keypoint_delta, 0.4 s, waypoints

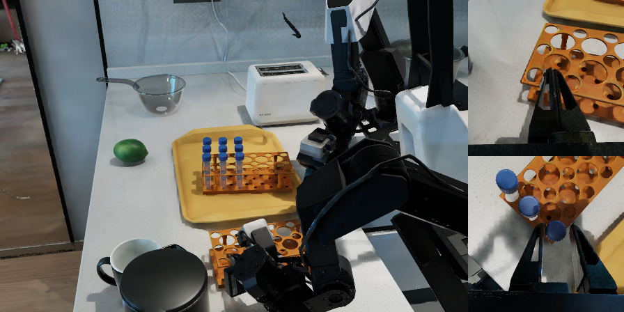R 153 548 752, -40 75 -52, -80 -2 60, 25. L 1 591 629, -46 30 84, 88 4 47, 0. Camera 658, 0 51 86, 100 0 0

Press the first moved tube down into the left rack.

R502459477507497491490497504 L506511498502507499502508498
